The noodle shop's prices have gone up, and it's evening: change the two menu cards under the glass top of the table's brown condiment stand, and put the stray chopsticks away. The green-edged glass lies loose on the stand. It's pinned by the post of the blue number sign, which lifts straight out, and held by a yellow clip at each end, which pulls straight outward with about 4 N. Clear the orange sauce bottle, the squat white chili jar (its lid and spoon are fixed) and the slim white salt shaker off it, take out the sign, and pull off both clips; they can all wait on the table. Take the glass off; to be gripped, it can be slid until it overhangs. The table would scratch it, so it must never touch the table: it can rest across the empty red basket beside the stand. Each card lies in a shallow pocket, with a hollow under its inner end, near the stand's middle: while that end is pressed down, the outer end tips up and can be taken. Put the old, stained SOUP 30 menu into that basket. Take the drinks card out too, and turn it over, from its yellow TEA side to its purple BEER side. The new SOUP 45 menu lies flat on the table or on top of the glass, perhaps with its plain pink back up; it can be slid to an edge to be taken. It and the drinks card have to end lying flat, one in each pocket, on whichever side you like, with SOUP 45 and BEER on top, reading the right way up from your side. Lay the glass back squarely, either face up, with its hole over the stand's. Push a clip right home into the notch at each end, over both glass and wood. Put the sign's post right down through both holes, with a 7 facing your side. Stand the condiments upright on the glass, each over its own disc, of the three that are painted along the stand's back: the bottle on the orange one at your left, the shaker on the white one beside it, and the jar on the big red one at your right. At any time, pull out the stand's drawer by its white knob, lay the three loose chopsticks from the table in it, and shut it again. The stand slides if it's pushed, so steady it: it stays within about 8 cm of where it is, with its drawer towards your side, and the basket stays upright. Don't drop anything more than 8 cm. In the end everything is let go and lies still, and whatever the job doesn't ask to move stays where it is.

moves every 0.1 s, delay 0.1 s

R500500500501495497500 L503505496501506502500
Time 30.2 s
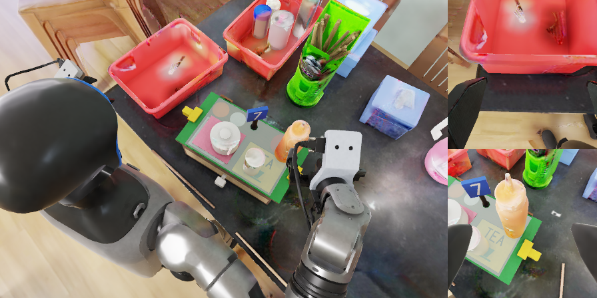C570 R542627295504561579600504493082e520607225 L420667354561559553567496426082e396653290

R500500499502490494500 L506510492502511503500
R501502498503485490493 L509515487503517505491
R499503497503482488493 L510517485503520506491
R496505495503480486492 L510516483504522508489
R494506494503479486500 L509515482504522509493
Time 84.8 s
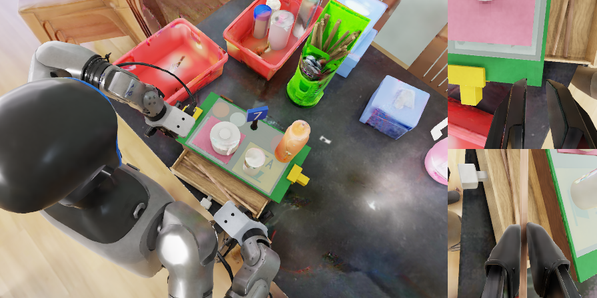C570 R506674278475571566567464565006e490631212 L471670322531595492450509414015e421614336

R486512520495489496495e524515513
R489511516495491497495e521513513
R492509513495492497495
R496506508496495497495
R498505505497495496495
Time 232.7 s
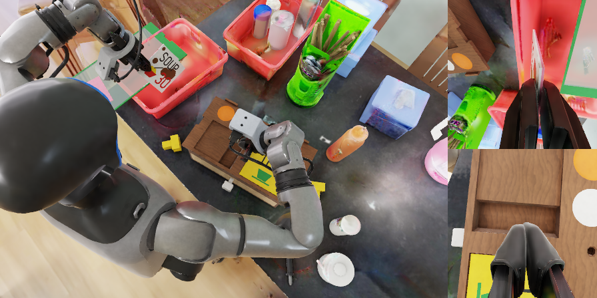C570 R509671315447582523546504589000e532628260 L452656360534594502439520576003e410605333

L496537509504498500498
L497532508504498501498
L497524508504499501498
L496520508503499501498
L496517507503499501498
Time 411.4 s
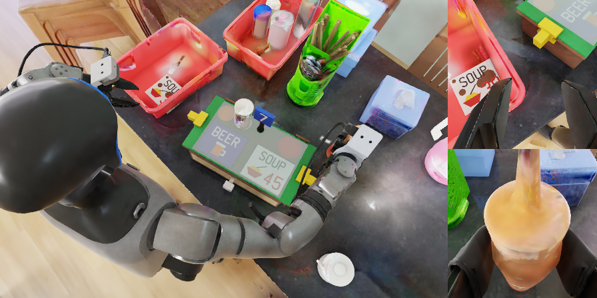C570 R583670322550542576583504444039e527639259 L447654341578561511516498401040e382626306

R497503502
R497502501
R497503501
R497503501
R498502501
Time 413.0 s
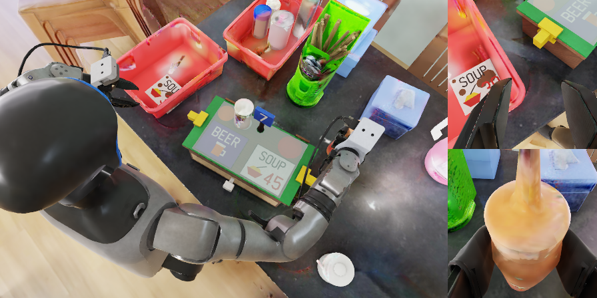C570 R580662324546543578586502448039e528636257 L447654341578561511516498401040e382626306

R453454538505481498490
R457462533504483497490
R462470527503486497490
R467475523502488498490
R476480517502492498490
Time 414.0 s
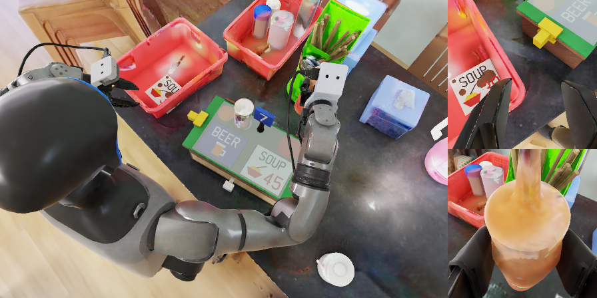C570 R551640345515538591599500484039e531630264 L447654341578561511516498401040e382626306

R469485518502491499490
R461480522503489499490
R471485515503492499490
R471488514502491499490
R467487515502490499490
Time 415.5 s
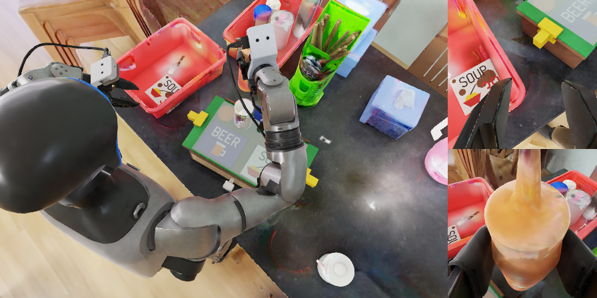C570 R511634359477541588597499526039e526628280 L447654341578561511516498401040e382626306

R473498493501489501490
R477501487501490501490
R475502484501488502490
R478500487501490501490
R485496493502493501490e498505499
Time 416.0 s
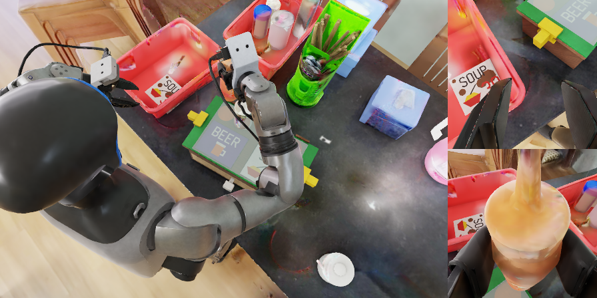C570 R501638354463544582591501541039e526630280 L447654341578561511516498401040e382626306

R489496493502495501490
R494497493502496501490
R497497493503497501490
R496496494503497501490
R495494496503497501490
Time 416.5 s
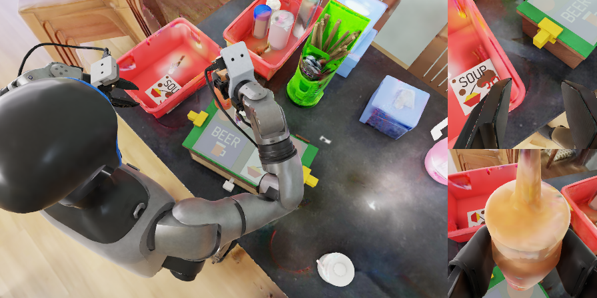C570 R497640350457545578588503547039e527632277 L447654341578561511516498401040e382626306

R495493496503497501490
R496495496503497501490
R495495497503497502490
R495493499503498502490
R497492501503499501490
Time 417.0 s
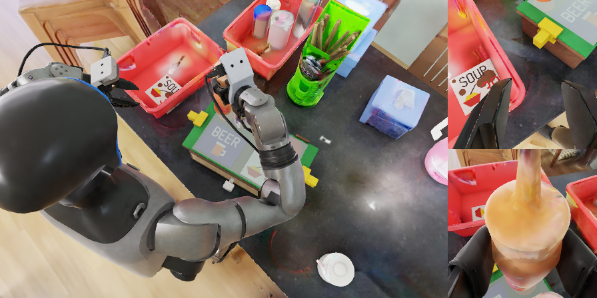C570 R497641347455545577587503549039e527632275 L447654341578561511516498401040e382626306

R497492502503499501490
R498493502
R498493502503499501490
R498493503
R498493503503499501490
R498493503
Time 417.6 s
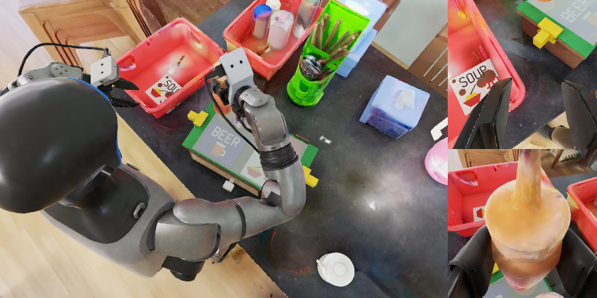C570 R497641347454545577587503550039e527632275 L447654341578561511516498401040e382626306

R498494503
R498494503
R498494503
R498494503
R498494503
R501499502
R503503502
R503503503
R502501504503500500490
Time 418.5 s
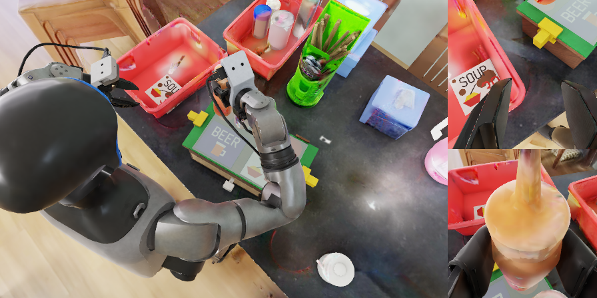C570 R497643347454544577586504550039e527633273 L447654341578561511516498401040e382626306

R501501503503500500490
R501503503503500500490
R500503503503500500490
R500502503503500500490
R499502503
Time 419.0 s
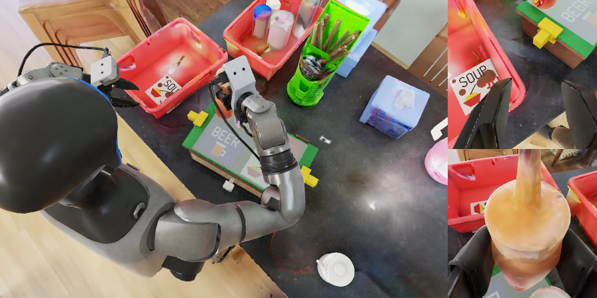C570 R498646347454544577587503550039e527634272 L447654341578561511516498401040e382626306

R498499503
R499499503
R498499502
R499499502
R499499502
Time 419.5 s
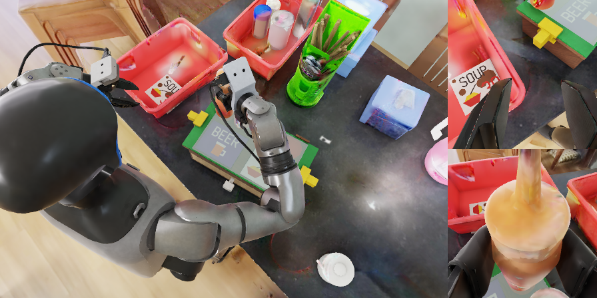C570 R498646347454543578586502550039e527635271 L447654341578561511516498401040e382626306

R498499502
R498499502
R499499502
R499499502
R499499502
R499499502
R499499502
R499499501
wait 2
R500500500
R501501500
R501501500501500500525
R501501499500500500525
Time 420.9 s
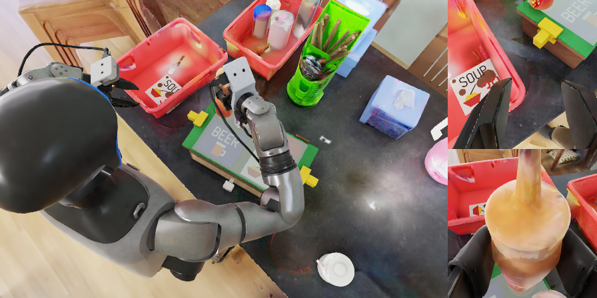C570 R498646347454542578586502550042e527635271 L447654341578561511516498401040e382626306

R501501499499500499518
hold
hold
hold
hold
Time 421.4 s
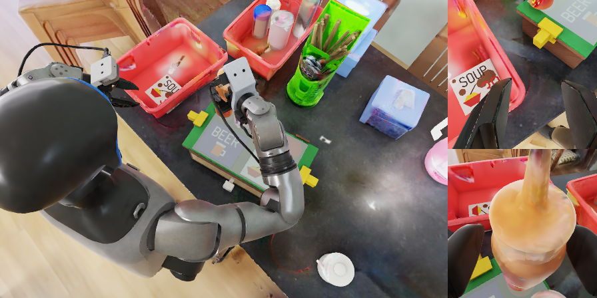C570 R498647347454542578587502550063e527635271 L447654341578561511516498401040e382626306

R506492488
R512484477
R516481468502500500500
R514483466504501500500
R510487473504501500500
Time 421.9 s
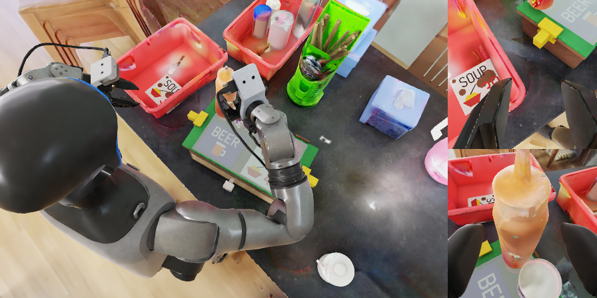C570 R504644339457544578587500548063e529633263 L447654341578561511516498401040e382626306

R508493474508503498500
R509502471511506496500
R510506470513508494500
R513499472515509492506
R514497470515510493506
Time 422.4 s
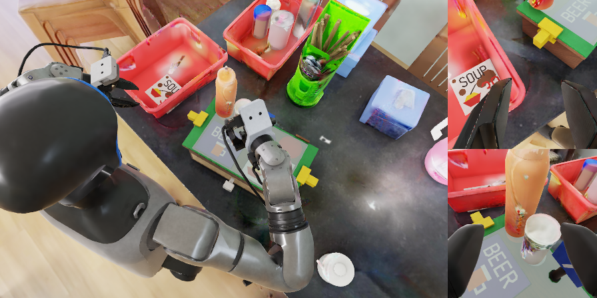C570 R508647325465539585591493541064e526634243 L447654341578561511516498401040e382626306

R514499466514510494500
R509496479510506495500
R509497478509506495500
R509502471508507497500
R512507461508510498500e454493462
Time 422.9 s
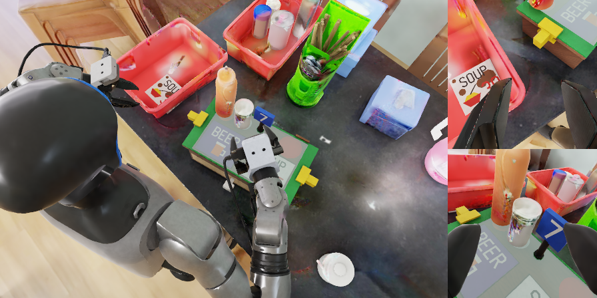C570 R513647312479526594595484525069e514637226 L447654341578561511516498401040e382626306

R507501475506506496500e472491476
R507502475505507497505
R509505469505509500505
R512509460505511501500
R507506472504507500500
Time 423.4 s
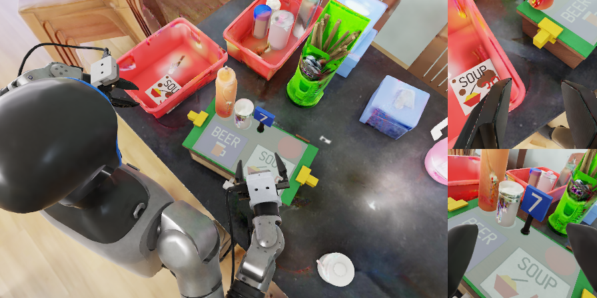C570 R518649298495517598598480509073e497635215 L447654341578561511516498401040e382626306

R506506472504507500500
R507508467503509502500
R511511459503513503500
R507507471502509502500
R508506471503509503505
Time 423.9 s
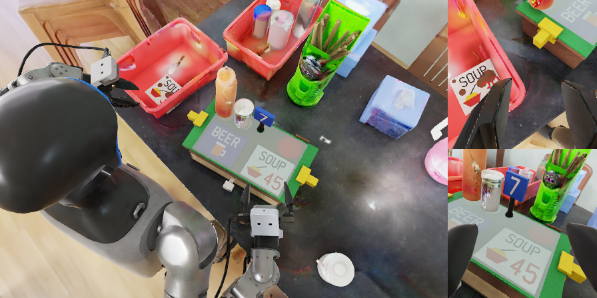C570 R523652285509510599598480493073e483634213 L447654341578561511516498401040e382626306

R509508466503511504505
R513511458503515505500
R514512457502516505500
R515513457502517506500
R513512460501516506500
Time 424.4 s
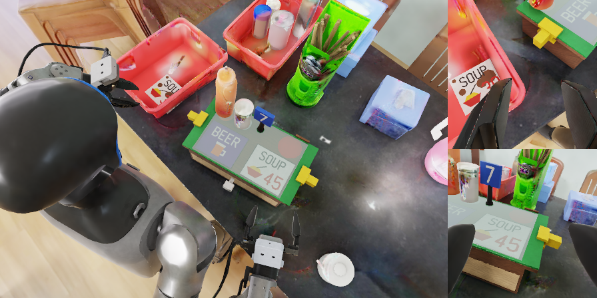C570 R527656272526504596596485475078e476635214 L447654341578561511516498401040e382626306

R514514460501517506500
R515515459500518506500
R513513464500516505500
R513515465499517505500
R515518463499519506500
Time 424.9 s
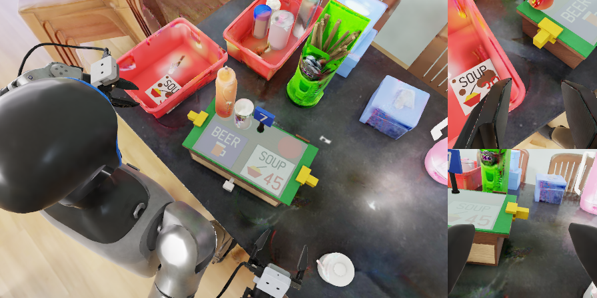C570 R534662258547504588588493453078e473636215 L447654341578561511516498401040e382626306

R511515469499516505500
R512517468498517505500
R514520466498519506500
R510516471498515505500
R510519471497517506500
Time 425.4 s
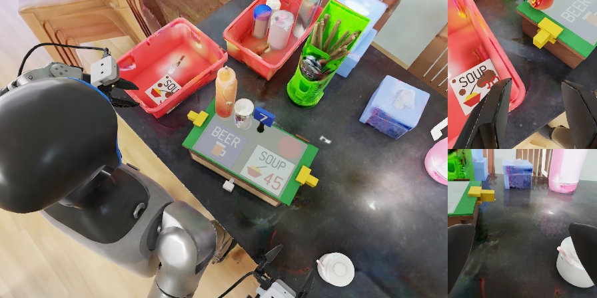C570 R540669248566507575575499434078e473640218 L447654341578561511516498401040e382626306

R513523470496520507500
R515530469495523508500
R514533471494523509500
R507523477495515506500
R507521482495512506500
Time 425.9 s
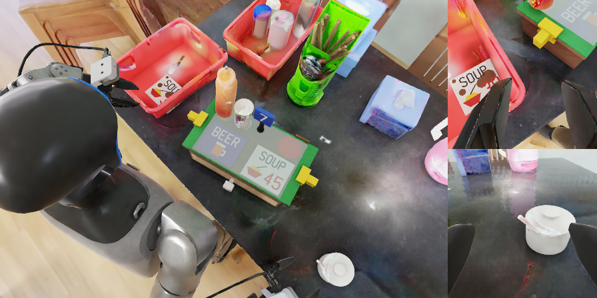C570 R547679240583514554554503416078e474644221 L447654341578561511516498401040e382626306

R508520484495511505500
R509521486495511505500
R504515486495508504500
R503511489496504503500
R504509492496502502500
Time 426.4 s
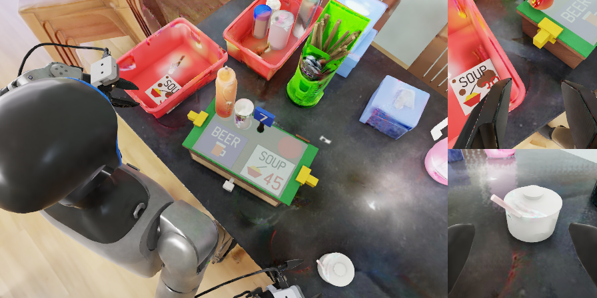C570 R552686237589519542542504409078e477648224 L447654341578561511516498401040e382626306

R504508493497501502500
R502507492496501502500
R502507493497501502500
R502507494497501502500
R502507493497501502500
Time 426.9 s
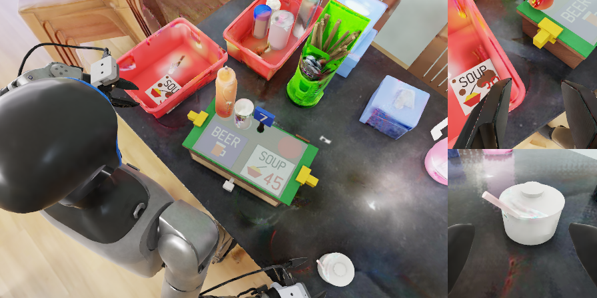C570 R555689238589520541541504409078e480650225 L447654341578561511516498401040e382626306

R500505492497501501500
R498504492497501501500
R496502491497501501500
R496501492497500501500
R496501492497500501500
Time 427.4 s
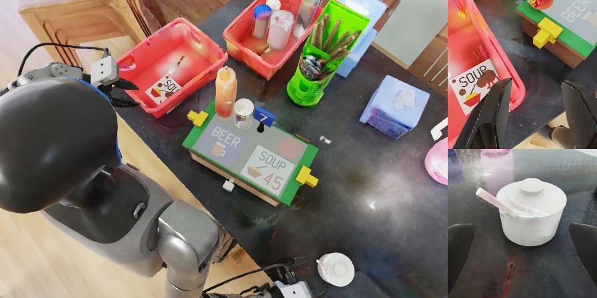C570 R556690239589520540540504409078e482651226 L447654341578561511516498401040e382626306

R496501492497500501500
R496501492497500501500
R496501492497500501500
R496501492497500501500
R497501494
R498501496
R499501498
hold
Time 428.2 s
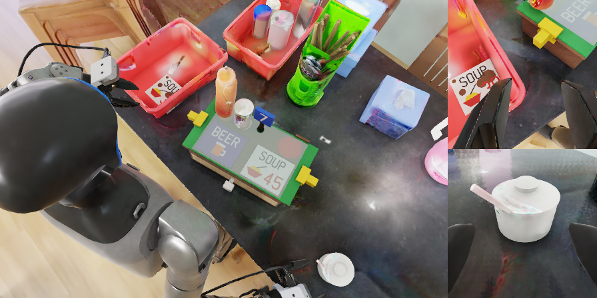C570 R556690237589521540540502408078e482650225 L447654341578561511516498401040e382626306

hold
hold
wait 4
R512504505
R523507509
R521508508
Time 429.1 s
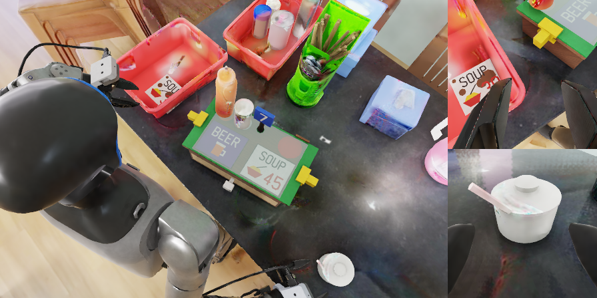C570 R558691238589521541541502409078e483651226 L447654341578561511516498401040e382626306

R517508504499502501500
R515507504
R517506506
R512505503
R509504503
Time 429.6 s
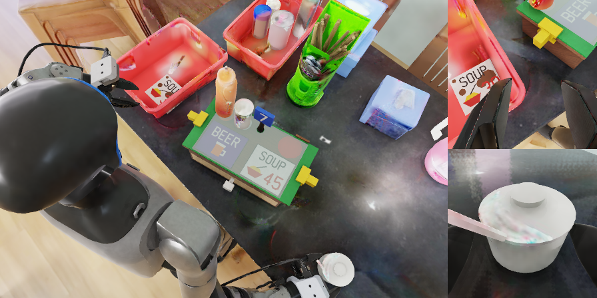C570 R566694241589522540540501408078e492653229 L447654341578561511516498401040e382626306

R508503504
R509502505
R508501505
R508501505
R509501506
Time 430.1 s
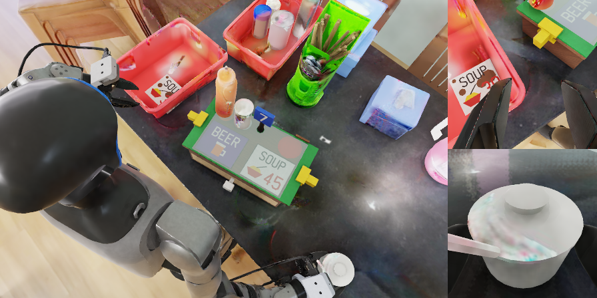C570 R569695242589522539540501408078e496654232 L447654341578561511516498401040e382626306

R507501504
R503501503500500500466
R501500502500500500466
R502499504500500499479
R501499504500499499485
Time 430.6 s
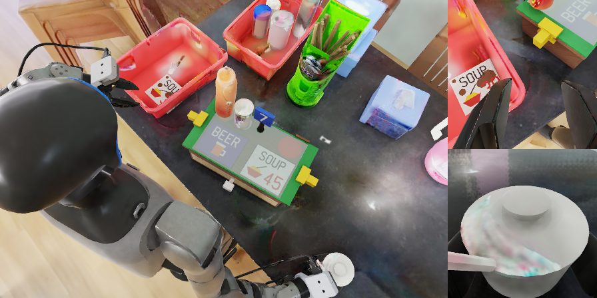C570 R571695242589523539540501408059e498654233 L447654341578561511516498401040e382626306

R501499504501499499485
R501499504501499500485
R502499503
R502499503
R502499504
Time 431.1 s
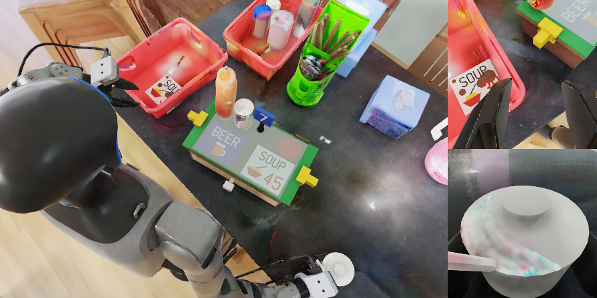C570 R571695242589523539540500408059e498654233 L447654341578561511516498401040e382626306

R502499503
R502499503
R501499503
R502499503
R502499503
R501499503
R502499503
R502499503
R501499503
R502499503
R501485505
R500470506
R490459527503490498490
R482457548507483497490
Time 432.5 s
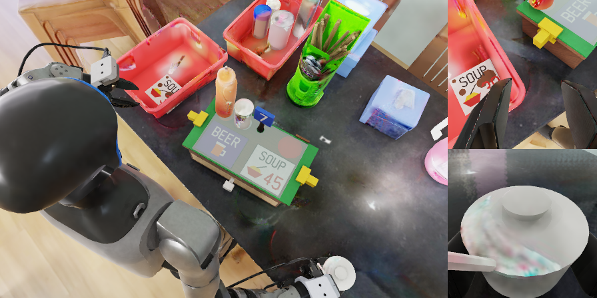C570 R570691241589525539541499409059e493651227 L447654341578561511516498401040e382626306

R477458556507480497490
R477456556506481497490
R478456557505481498490
R478456558505481498490
R481463552504484498490
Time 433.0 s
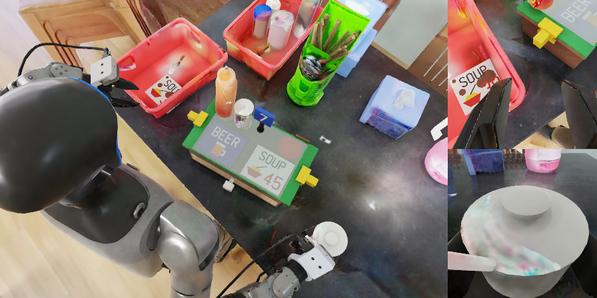C570 R560674262574521563565502424059e487644219 L447654341578561511516498401040e382626306

R484470545503487499490
R486475540502489499490
R490482528502492499490
R491484528502492499490
R491484533502491499490
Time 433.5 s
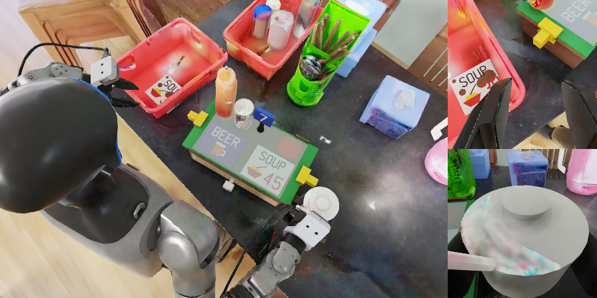C570 R554664279562520576578502437059e491641217 L447654341578561511516498401040e382626306

R488481541502489499490
R491486529502493500490
R491490530501492500490
R490492535501491500490
R488491543501489499490
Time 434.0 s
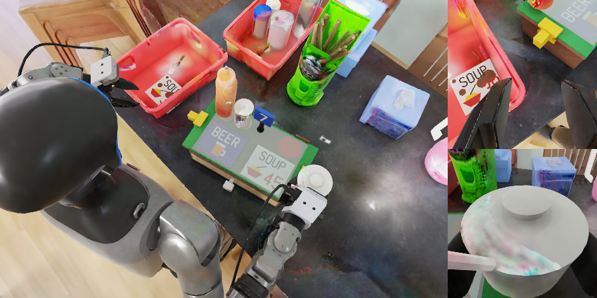C570 R551661292551521584585501448059e498642220 L447654341578561511516498401040e382626306

R491493529501493500490
R492499529501493500490
R492501532501492500490
R492502536501491499490
R494504528499492499490
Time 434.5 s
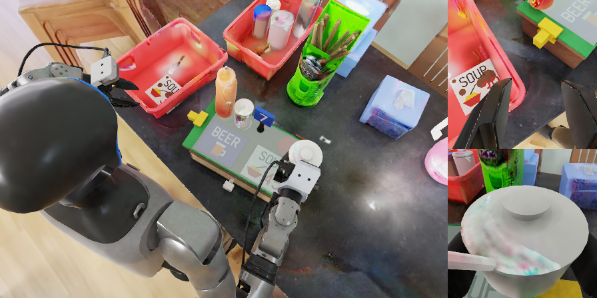C570 R547661307539522590591503460059e506645226 L447654341578561511516498401040e382626306

R495504523500494499490
R497502519500495499490
R497500517501496499490
R498499515501497499490
R499497514502497498490
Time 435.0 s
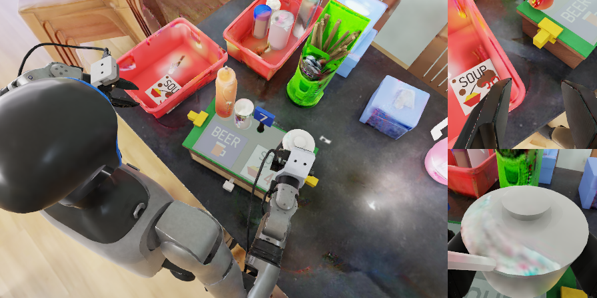C570 R544666315531525592594503467059e510648232 L447654341578561511516498401040e382626306

R499496513502498498490
R499495512503498498490
R499493513503498498490
R500493512503498498490
R500491510503498498490
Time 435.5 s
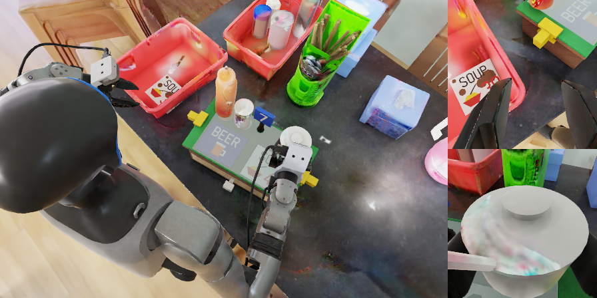C570 R544668318529527592595503470059e511649235 L447654341578561511516498401040e382626306

R500491507503499498490
R500489507504499498490
R501488507504499498490
R501488506504499498490
R501488506504500498490
R501488506504500498490
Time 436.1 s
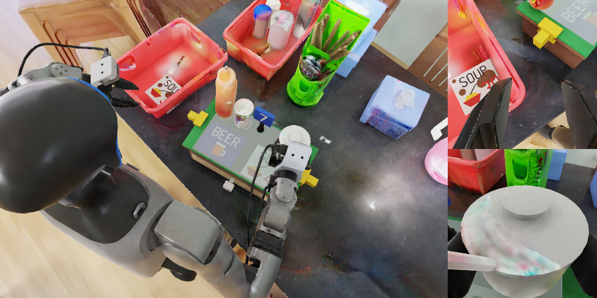C570 R543669318527527592596503471059e511649236 L447654341578561511516498401040e382626306

R501488506504500498490
R501488507504499498490
R501488507504499498490
R501488506504500498490
R501488506504500498490
R501487507504500498490
R501491509506499497490
R502495512507499496490
R503495511507499496490
R502495508505500497490
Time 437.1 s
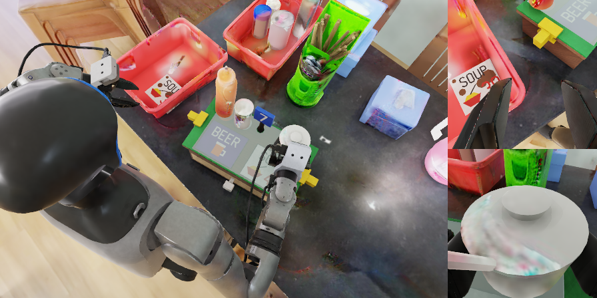C570 R544670319528525593596502471059e511650237 L447654341578561511516498401040e382626306

R501496506504500498490
R500495507504499498490
R500496507503499498490
R499498506
R499500505
